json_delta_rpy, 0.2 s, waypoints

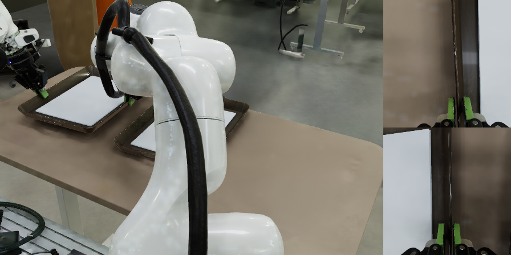R 576 167 44, 16 30 -94, 11 -95 -29, 9. L 463 435 45, 22 -27 -94, 11 -95 30, 9. Camera -410 -641 704, 74 43 -52, 51 -86 0

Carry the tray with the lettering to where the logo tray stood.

{"right": {"position": {"x": 3.2, "y": 1.8, "z": -11.6}, "rotation": {"roll": 0.2, "pitch": -0.3, "yaw": -0.1}, "grip": 0.00}, "left": {"position": {"x": 2.0, "y": -1.9, "z": -9.1}, "rotation": {"roll": -0.1, "pitch": -0.2, "yaw": 0.0}, "grip": 0.00}}
